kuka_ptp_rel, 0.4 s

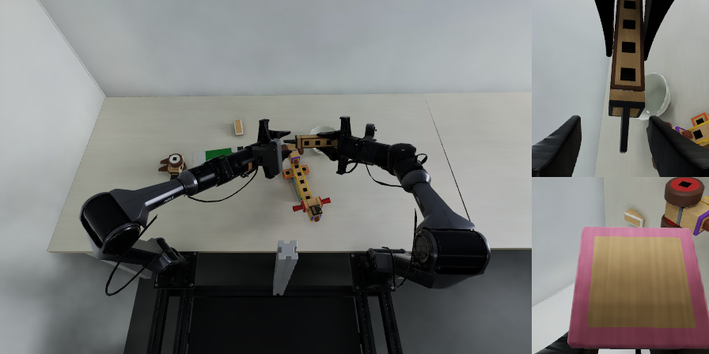R joints 3 74 -43 77 46 14, 322 -139 262, 56 70 -45, -58 -5 -81, 31. L joints -47 82 -49 32 -11 28, 300 -29 281, 60 -73 -34, -59 -10 -80, 50. Camera -170 16 934, 48 1 -88, 2 -100 0

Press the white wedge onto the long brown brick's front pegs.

R: PTP_REL {A1 -0.44, A2 0.50, A3 -0.71, A4 -0.97, A5 0.90, A6 0.37}
R: GRIP(0.0)
L: PTP_REL {A1 0.03, A2 0.32, A3 -8.54, A4 -5.46, A5 9.28, A6 -21.21}
L: GRIP(50.8)
